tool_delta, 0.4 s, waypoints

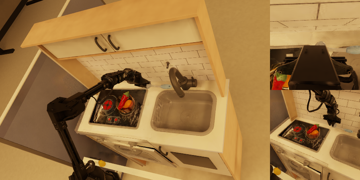R -311 687 538, 12 94 31, 94 -1 -33, 7. Camera 813, -38 74 56, 89 46 0

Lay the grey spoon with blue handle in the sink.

R428613505490494531493
